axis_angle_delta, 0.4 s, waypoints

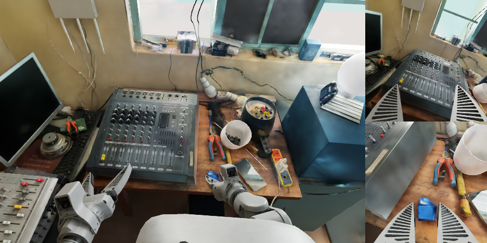R 466 -100 29, 68 22 -70, 31 -95 0, 53. L 335 256 258, 92 -1 -38, 13 -94 32, 119. Camera 1 36 888, 66 1 -75, 5 -100 3

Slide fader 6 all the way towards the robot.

right position: -0.2 0.3 10.0; rotation: 0.26 -0.85 0.45 8.3; gripper: 5.4
